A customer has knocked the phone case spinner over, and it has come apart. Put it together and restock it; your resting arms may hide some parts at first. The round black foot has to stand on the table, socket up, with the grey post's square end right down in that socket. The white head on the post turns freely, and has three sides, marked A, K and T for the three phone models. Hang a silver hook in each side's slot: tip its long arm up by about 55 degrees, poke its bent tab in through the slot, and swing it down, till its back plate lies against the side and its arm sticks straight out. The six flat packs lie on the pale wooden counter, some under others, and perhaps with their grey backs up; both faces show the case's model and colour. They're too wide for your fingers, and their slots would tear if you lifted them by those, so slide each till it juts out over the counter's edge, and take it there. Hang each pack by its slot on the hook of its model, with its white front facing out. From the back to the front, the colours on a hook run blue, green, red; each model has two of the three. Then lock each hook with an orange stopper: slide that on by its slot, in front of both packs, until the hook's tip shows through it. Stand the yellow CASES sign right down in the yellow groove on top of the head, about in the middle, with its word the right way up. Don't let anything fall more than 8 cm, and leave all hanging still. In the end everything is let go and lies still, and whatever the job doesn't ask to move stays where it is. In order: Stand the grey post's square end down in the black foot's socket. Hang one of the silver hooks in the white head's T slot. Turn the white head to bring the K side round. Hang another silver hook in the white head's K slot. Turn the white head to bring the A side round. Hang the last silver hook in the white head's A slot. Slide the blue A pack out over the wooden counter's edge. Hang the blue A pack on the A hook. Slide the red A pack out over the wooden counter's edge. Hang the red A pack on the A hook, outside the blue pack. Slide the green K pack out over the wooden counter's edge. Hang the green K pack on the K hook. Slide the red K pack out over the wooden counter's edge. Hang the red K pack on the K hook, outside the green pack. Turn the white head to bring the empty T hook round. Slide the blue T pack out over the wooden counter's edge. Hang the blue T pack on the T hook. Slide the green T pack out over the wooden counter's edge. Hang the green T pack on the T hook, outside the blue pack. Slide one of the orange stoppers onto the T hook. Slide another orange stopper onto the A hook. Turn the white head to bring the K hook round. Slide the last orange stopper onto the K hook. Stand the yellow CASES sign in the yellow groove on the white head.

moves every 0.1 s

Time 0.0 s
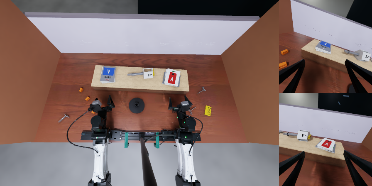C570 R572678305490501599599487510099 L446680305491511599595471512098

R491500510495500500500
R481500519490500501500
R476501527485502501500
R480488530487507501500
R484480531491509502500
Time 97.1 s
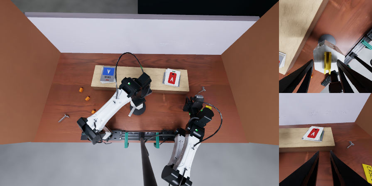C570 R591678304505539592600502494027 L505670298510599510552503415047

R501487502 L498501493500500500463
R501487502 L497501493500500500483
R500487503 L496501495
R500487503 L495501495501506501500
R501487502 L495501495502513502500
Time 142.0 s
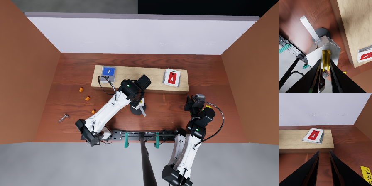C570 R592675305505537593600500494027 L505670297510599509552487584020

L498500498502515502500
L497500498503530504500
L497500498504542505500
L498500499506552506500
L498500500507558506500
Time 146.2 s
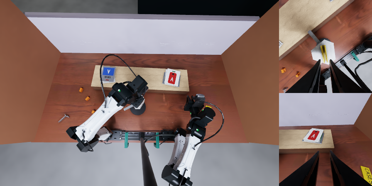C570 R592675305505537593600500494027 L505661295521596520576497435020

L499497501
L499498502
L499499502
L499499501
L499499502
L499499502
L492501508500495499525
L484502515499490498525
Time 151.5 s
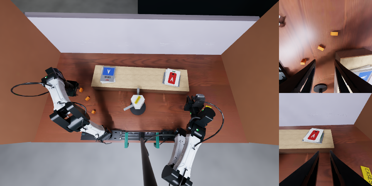C570 R592675305505537593600500494027 L393690318495599511510490599044

L468520478496482497500
L471519480496484498500
L470520477496483498500
L470520476496482497500
L474519476496483497500
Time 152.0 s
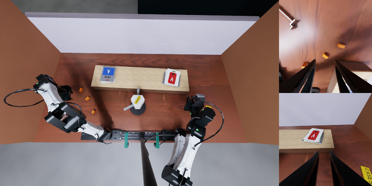C570 R592675305505537593600500494027 L381694309495600508487491599044

L473520474496482497500
L472520473496482498500
L475519474496483497500
L475520471496483497500
L475520469497482497500
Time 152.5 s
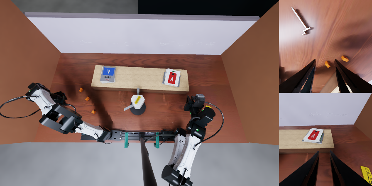C570 R592675305505537593600500494027 L371699299496600505464494593044

L477518472497484498500
L478519469496483497500
L479521467496482497500
L480520469497483497500
L482519468497483497500
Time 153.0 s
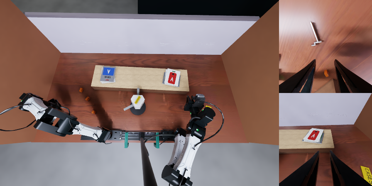C570 R592675305505537593600500494027 L362703287497600504444495582044

L486518471497485497500
L487518474497487497500
L489517477497489497500
L493515483497492497500
L494513486497493497500
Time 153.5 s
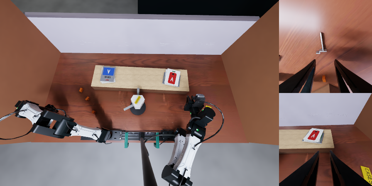C570 R592675305505537593600500494027 L358706279499600502432497573044

L494512487497494498500
L494512486497494498500
L494512486497495498500
L494512487497495498500
L494513487498495498500
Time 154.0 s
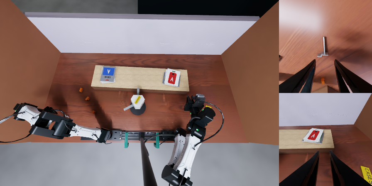C570 R592675305505537593600500494027 L357707276499600502427498569044

L494512488498495498500
L496511490498496498500
L497510493498498498500
L498509495498499498500
L498509495498499498500
L498509495498499498500
L498509495498499498500
L498509495498499498500
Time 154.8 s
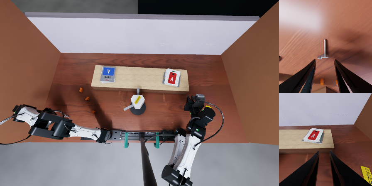C570 R592675305505537593600500494027 L356708274500600502425499567044

L498509495498499498500
L499508496
L500504498
hold
hold
hold
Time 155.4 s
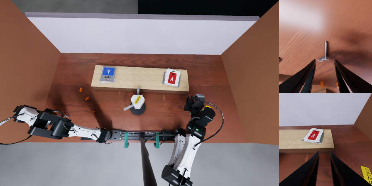C570 R592675305505537593600500494027 L355710273501600500425501566044

L504511499499500499479
L508522498499500498479
L511531498498499497490
L516535498498499494500
L514527498498500495500
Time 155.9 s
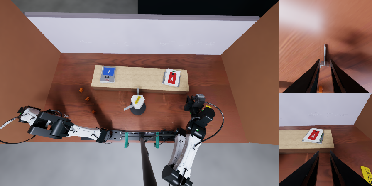C570 R592675305505537593600500494027 L355717273500600500424500565024

L513524498499500496500
L511522499499500497500
L511520498499500496500
L512519498499500495500
L512518498499501496500
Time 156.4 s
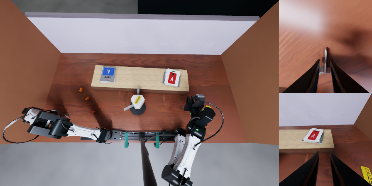C570 R592675305505537593600500494027 L355722273500600500424500565024

L512515499499501496500
L512513499499501496500
L511510499499501496500
L506506500499500498500
L502503501500500499500
L502503501
L502502501
L502502501
L502502502
L502502502
L502502502
L502502501
L502502501
L502502501
L502502501
L502502501
L502502501
L502502501
L502502501
L501502500
